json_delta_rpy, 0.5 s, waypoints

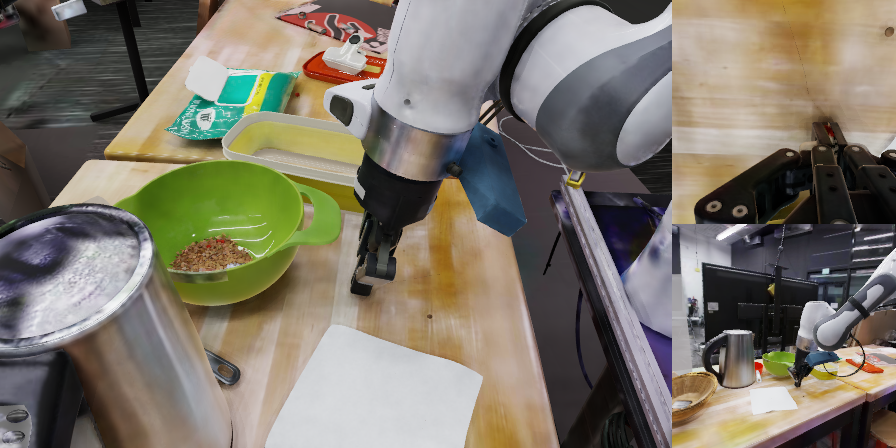R 453 162 16, 21 0 -98, 1 100 0, 6. Camera 456 563 439, 5 -76 -65, -100 -6 0

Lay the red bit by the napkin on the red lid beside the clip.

{"arm": {"position": {"x": -19.1, "y": -54.1, "z": 95.0}, "rotation": {"roll": 0.3, "pitch": 0.1, "yaw": 0.1}, "grip": 0.00}}
